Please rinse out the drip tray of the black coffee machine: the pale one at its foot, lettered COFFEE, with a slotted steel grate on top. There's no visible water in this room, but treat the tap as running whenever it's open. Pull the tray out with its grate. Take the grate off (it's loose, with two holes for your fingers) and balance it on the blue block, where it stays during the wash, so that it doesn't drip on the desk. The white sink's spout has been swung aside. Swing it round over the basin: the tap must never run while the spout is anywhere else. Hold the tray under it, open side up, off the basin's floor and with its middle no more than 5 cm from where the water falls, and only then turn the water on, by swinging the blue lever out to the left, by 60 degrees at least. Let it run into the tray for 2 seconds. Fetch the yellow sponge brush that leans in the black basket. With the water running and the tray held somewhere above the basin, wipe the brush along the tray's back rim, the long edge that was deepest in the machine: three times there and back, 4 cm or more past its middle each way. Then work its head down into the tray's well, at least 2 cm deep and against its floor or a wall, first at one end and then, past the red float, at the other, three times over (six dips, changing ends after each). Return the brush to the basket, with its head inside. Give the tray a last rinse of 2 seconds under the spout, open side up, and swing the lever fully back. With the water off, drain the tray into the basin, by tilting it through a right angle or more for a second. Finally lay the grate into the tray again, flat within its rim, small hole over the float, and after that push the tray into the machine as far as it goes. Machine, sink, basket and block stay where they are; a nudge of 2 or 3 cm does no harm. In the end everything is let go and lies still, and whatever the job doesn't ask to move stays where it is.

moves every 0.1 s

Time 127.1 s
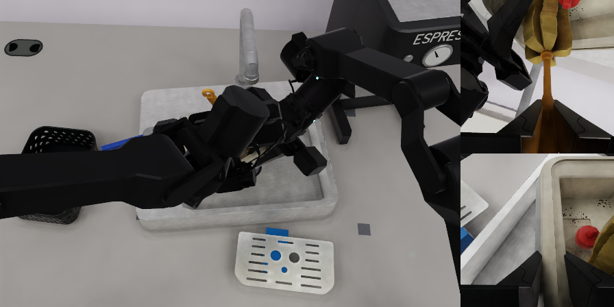C558 R507654340440573467443490582021 L496627349514551585404527500012

L499494499
L496474494
L493456490
L484464484
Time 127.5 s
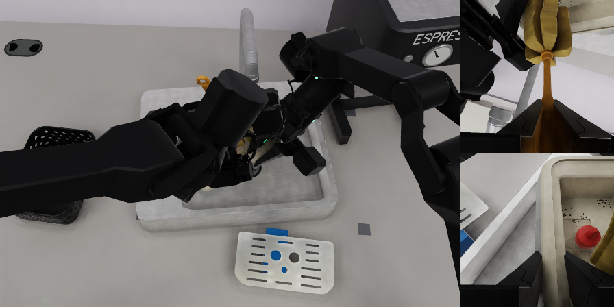C558 R507654340439572467443490582021 L494617346515552584404527500012

L475481481
L477494483
L482508487
L482523489
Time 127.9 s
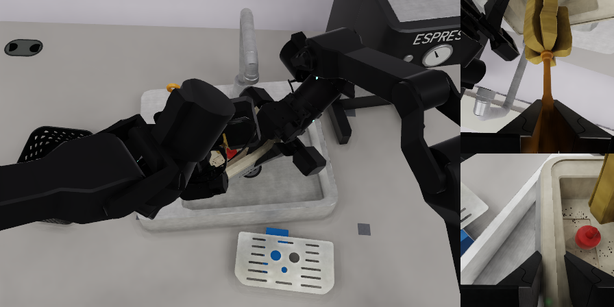C558 R507654340439572467443490582021 L485617340514552584404527500012

L483524491
L490526496
L497531500
L499522501
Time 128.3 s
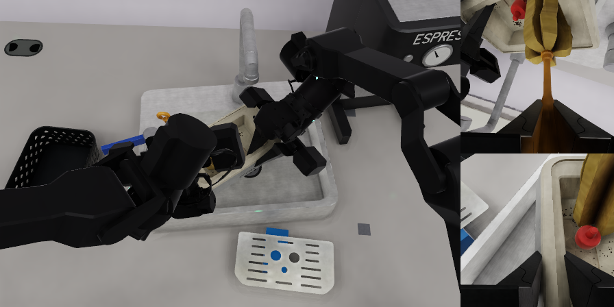C558 R507654340440573467443490582021 L482628339514551585404528500012

L500508501
hold
L501487499
L503473498
